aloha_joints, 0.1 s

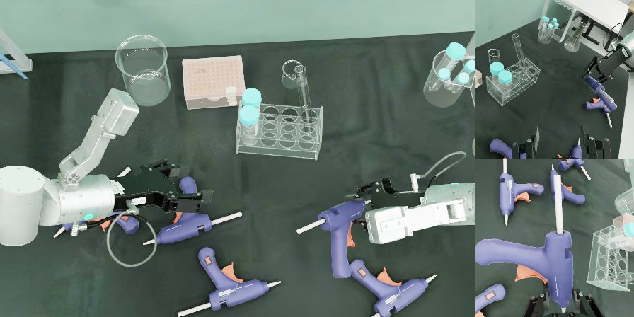R joints 82 64 -103 -102 26 -2 34, 433 -118 132, 25 67 -70, 87 16 47, 30. L joints -81 70 93 -105 -85 25 -28, 440 136 230, 32 -80 -50, -76 -53 37, 59. Camera 68 78 1071, 44 -1 -90, -2 -100 0
[-1.410, 1.224, 1.618, -1.834, -1.480, 0.441, -0.492, 0.83, 1.428, 1.122, -1.797, -1.776, 0.456, -0.034, 0.594, 0.42]

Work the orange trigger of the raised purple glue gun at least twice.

[-1.439, 1.259, 1.609, -1.855, -1.445, 0.471, -0.450, 0.82, 1.439, 1.066, -1.775, -1.761, 0.446, 0.066, 0.660, 0.00]
